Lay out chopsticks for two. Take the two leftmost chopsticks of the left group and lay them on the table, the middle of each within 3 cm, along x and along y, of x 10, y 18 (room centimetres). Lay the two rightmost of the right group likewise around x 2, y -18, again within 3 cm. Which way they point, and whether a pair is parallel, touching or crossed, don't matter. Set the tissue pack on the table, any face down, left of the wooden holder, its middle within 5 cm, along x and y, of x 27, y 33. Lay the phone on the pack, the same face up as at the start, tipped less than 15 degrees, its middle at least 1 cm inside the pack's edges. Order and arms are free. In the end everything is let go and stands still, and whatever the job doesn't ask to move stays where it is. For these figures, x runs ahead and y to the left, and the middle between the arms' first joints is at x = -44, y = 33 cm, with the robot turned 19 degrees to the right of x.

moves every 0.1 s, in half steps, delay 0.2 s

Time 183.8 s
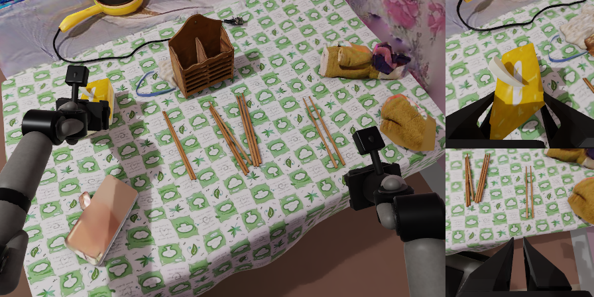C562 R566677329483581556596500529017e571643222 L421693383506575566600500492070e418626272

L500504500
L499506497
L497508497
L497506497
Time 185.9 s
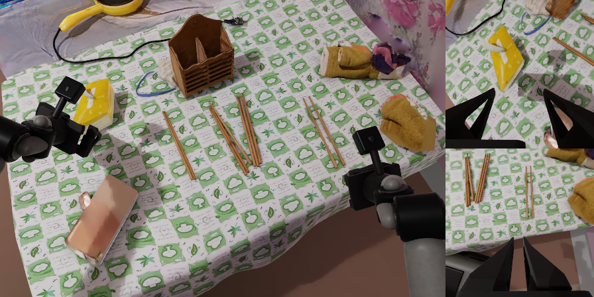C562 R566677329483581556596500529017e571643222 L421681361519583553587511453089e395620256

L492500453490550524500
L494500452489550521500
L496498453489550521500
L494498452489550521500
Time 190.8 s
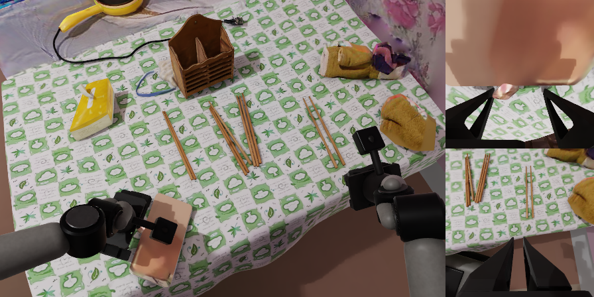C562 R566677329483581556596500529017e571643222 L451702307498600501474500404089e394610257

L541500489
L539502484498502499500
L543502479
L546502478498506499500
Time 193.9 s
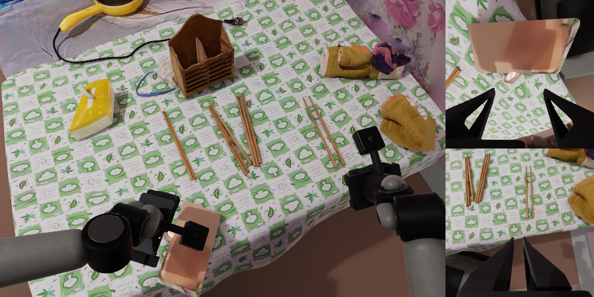C562 R566677329483581556596500529017e571643222 L468688302505600508471509405089e396607260

L509496452542514477500
L509496454544514477500
L511494453545516476500
L512494451543516475500e483490463
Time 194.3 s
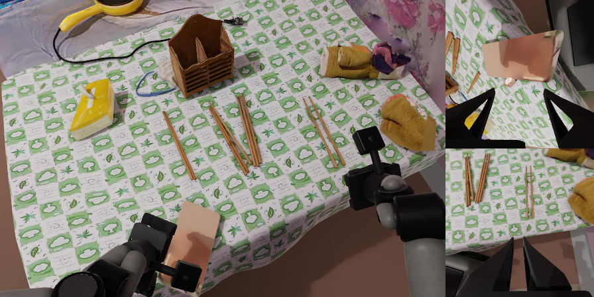C562 R566677329483581556596500529017e571643222 L471687293523590536466542416089e388607248

L512492451542514477500e492496473
L508498460546514478496
L509500465549516477500
L514506452544516477491
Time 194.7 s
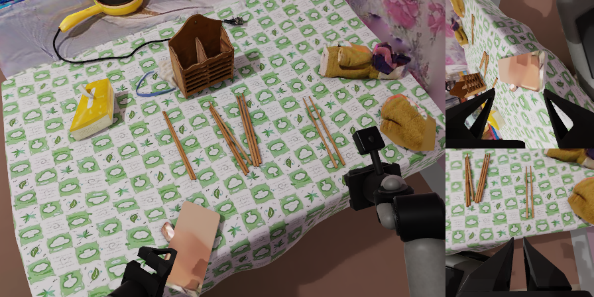C562 R566677329483581556596500529017e571643222 L474684284543569558469572438089e385607240

L515506450542516479494
L516510457537514479494
L517514466532512481500
L507544462518508488500e508580362
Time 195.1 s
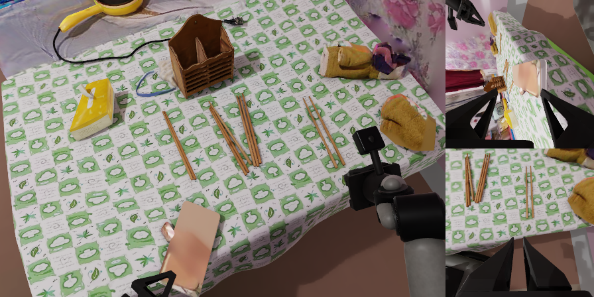C562 R566677329483581556596500529017e571643222 L476684278558541571477591467079e385614233

L509576447506508492500e527582364
L507580457500504496500e535570391
L510566465
L511532479
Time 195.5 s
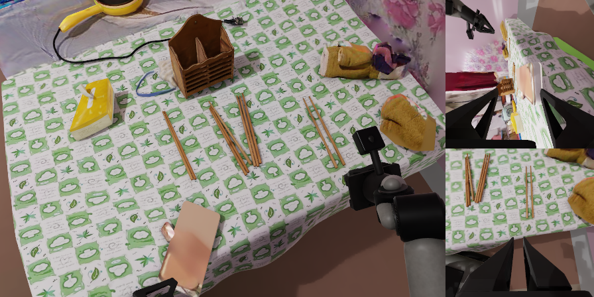C562 R566677329483581556596500529017e571643222 L477692276563526573481597482077e387628213

L501510498
hold
hold
hold
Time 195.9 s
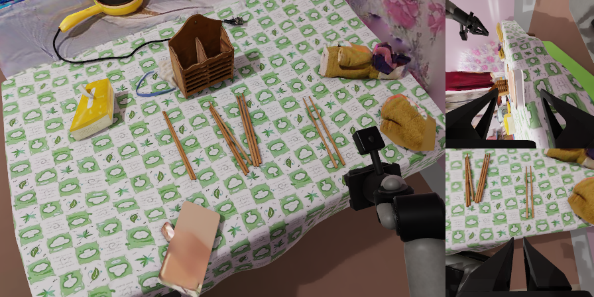C562 R566677329483581556596500529017e571643222 L478699272563528572483596478077e391634206

L510502513
L520508524
L526514531
L525514534
L525512534e531532487
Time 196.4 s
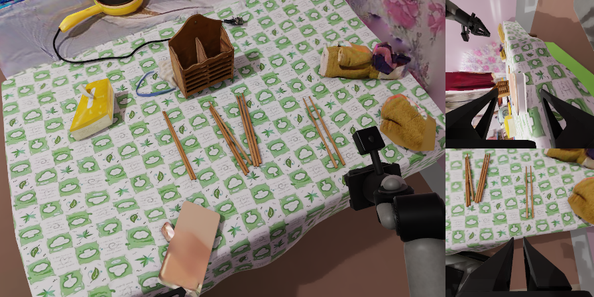C562 R566677329483581556596500529017e571643222 L481699275564526572484597480077e393636205

L523514534e532532485
L513512516
L508510497
L500506494497502501474
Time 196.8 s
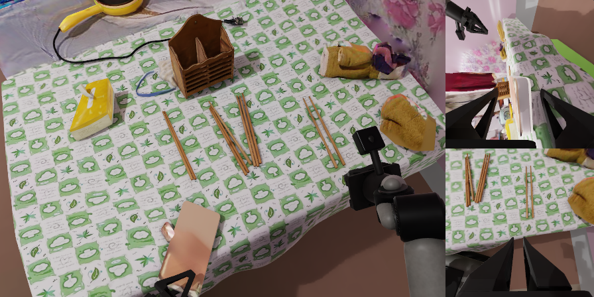C562 R566677329483581556596500529017e571643222 L485700283564525573484597482077e398641204

L500504494497502503474
L500502494497500503461
L502498496499500502476e504502484
L502496496500500500462e506502481
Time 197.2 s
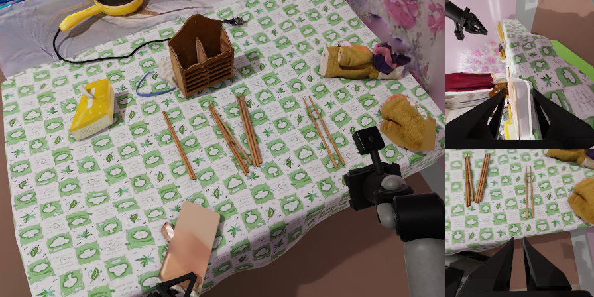C562 R566677329483581556596500529017e571643222 L485700282564526572483597480044e399642204

L500500496498500499473
L502490496497500501474
L502478496497500501475
L498464506497500501476
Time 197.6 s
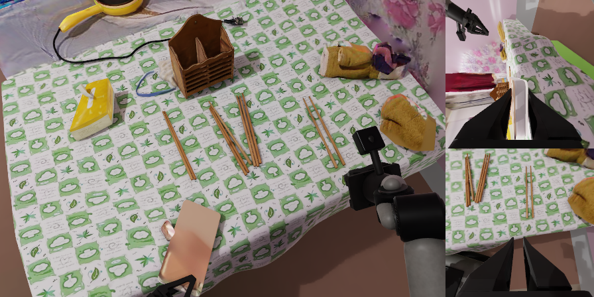C562 R566677329483581556596500529017e571643222 L486699282564525573484597481026e399642202

L491464511497500503478
L486462522497500503480
L486452533500500500480
L486452538503500499480
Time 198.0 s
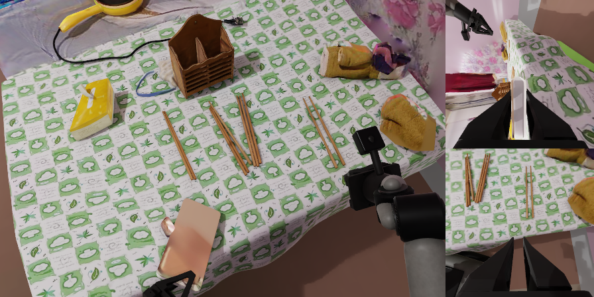C562 R566677329483581556596500529017e571643222 L485692283564527572483596479022e396639203

L486458533
L492478518
L496488509
L500492506
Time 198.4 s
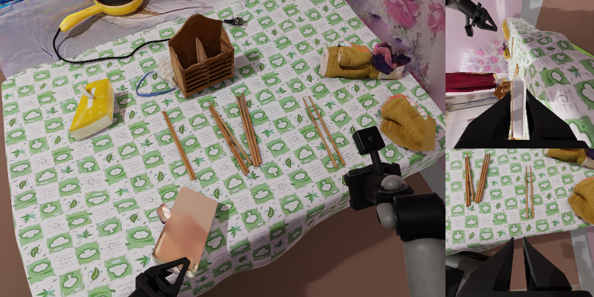C562 R566677329483581556596500529017e571643222 L483685288565527571483596479021e392636206

L500492506
L500492506
L500492506
L500492504
L498494504
hold
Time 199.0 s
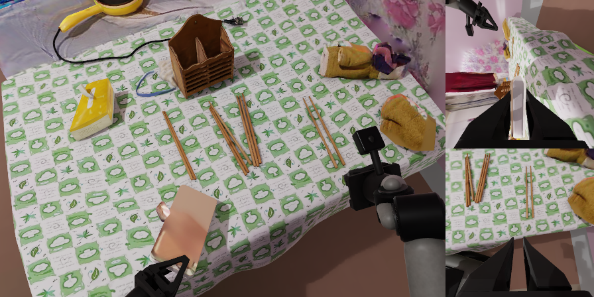C562 R566677329483581556596500529017e571643222 L483685289565527571483596479021e391635207

hold
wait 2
L487494521502492501490
L477488540503486499490
L460478570505476498490
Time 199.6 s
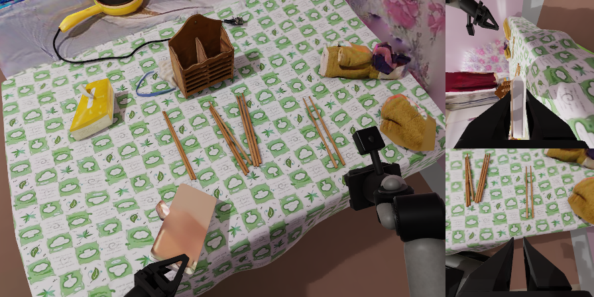C562 R566677329483581556596500529017e571643222 L482684290564527572483596480021e391635207

L452468588508470497490
L445468598508466497490e512518527
L445472600508466497490e515520532
L440486601507468499490
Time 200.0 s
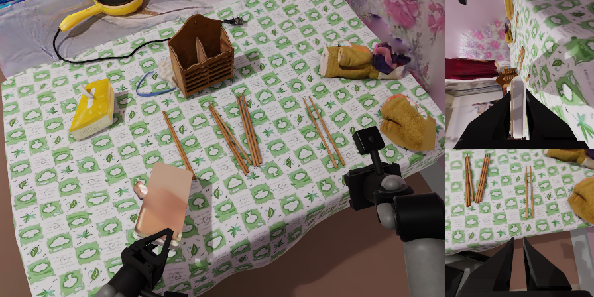C562 R566677329483581556596500529017e571643222 L473680304550523583487597480021e393637209

L438496600505468498490
L431496606507468499490
L433494606508468497490
L436494605508468497490
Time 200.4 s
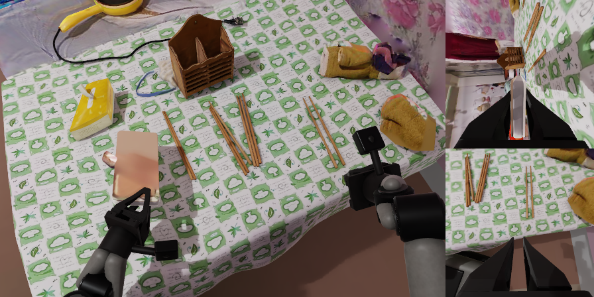C562 R566677329483581556596500529017e571643222 L461677324530519593493598483021e397643215

L436494605508468497490
L436494605508468497490
L433490606508466497490
L439492604508468497490
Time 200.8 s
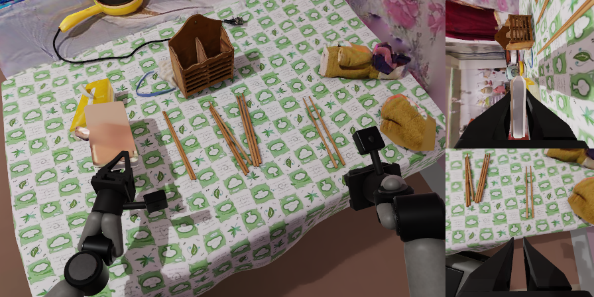C562 R566677329483581556596500529017e571643222 L447676345509513599498599487021e407649224

L445494600508472497490
L465506583507482499490
L481518566504492500490
L498530547
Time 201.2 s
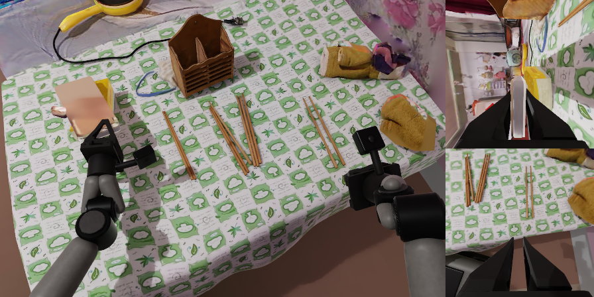C562 R566677329483581556596500529017e571643222 L434676364488509599501600491021e417652237

L500532535
L503526519e536504522
L506528507e534508508
L508524497
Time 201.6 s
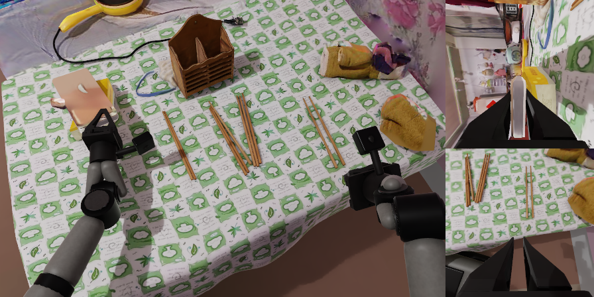C562 R566677329483581556596500529017e571643222 L432681373485507599501600493021e424651247

L510518496
L509516495
L509516495
L507516494
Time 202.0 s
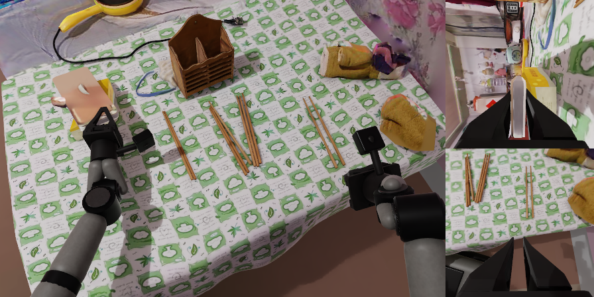C562 R566677329483581556596500529017e571643222 L432682374485507599502600494021e427652248

L508514497
L506512496
L503510497
L503510497
L502508496
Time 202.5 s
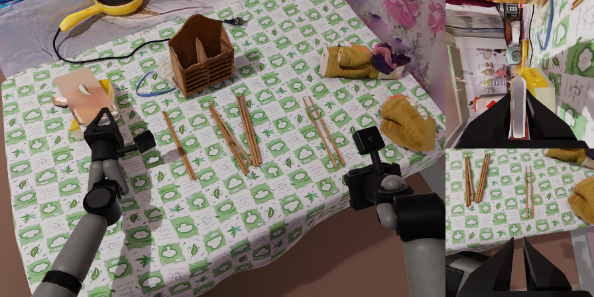C562 R566677329483581556596500529017e571643222 L432682374486507599501600493021e427652248

L501508498
L499506497
L501504498
L501504498
L499504497
L498504499
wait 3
L500502500500500500540
L500502500500500500540
L500500500500498500540
L500486504503500499529e507504499
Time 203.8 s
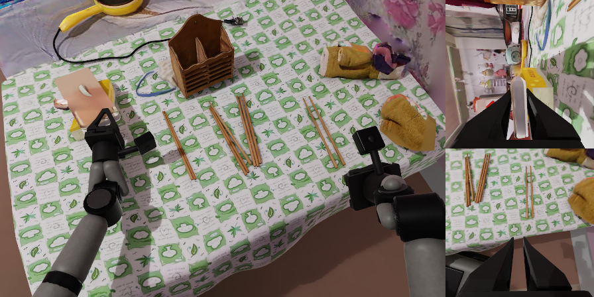C562 R566677329483581556596500529017e571643222 L432684374486508599501600492036e427652248

L501484507503500499515
L498484506504498500507
L501494487
L505496472
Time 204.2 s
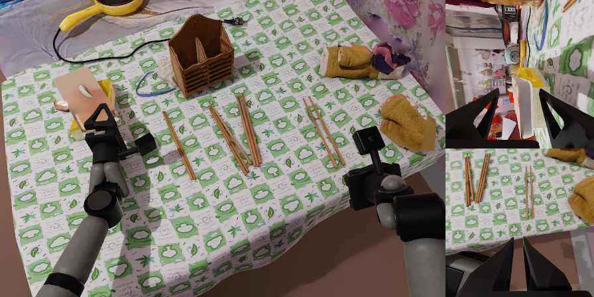C562 R566677329483581556596500529017e571643222 L433684374486508599502600492074e428653247

L508498449
L509510432
L509506421
L508502419
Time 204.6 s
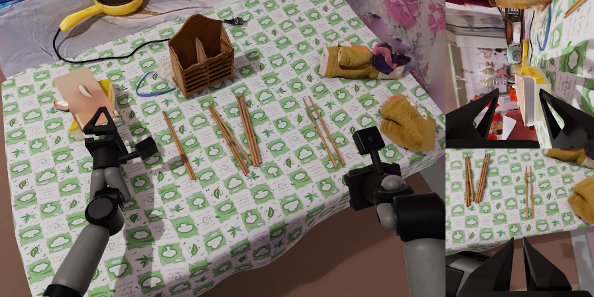C562 R566677329483581556596500529017e571643222 L434682368485506599503600494074e427655241

L509480417e486514409
L510464415e483508408
L510452415
L508454419
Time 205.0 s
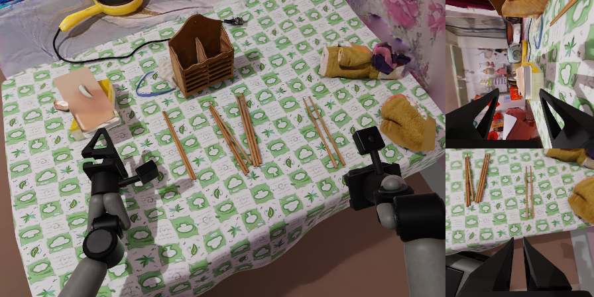C562 R566677329483581556596500529017e571643222 L436679352485507599503600494074e423657225

L509464437
L505478452
L502490475
L503496488
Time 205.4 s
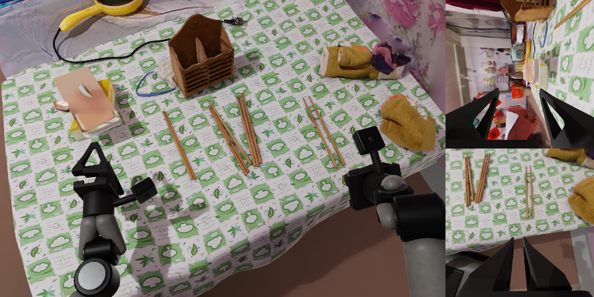C562 R566677329483581556596500529017e571643222 L438669339485507599503600494074e419657212

hold
hold
hold
hold
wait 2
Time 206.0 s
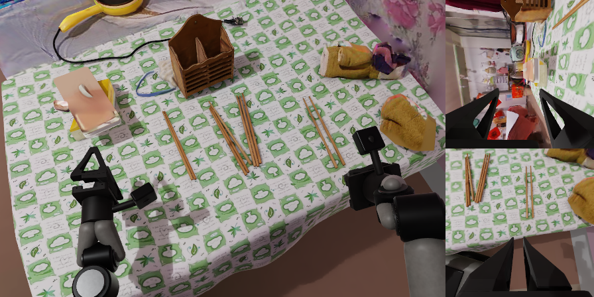C562 R566677329483581556596500529017e571643222 L438669337485507599502600493074e418656210

hold
hold
hold
hold
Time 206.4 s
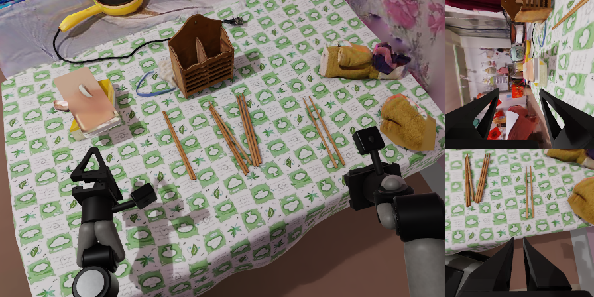C562 R566677329483581556596500529017e571643222 L438669337485507599502600493074e418656210

hold
hold
hold
hold
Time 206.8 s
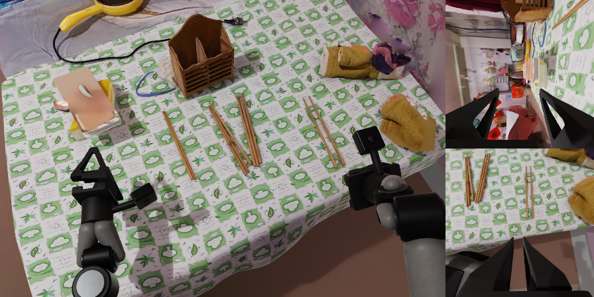C562 R566677329483581556596500529017e571643222 L438669337485507599502600493074e418656210

hold
hold
hold
hold
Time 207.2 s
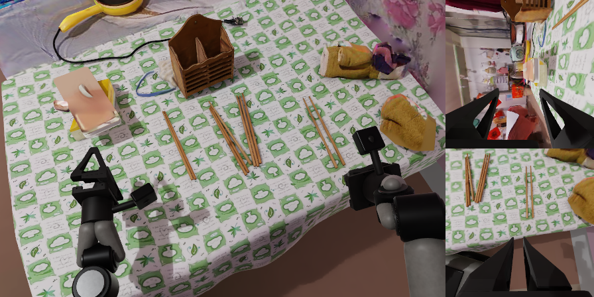C562 R566677329483581556596500529017e571643222 L438669337485507599502600493074e418656210

done
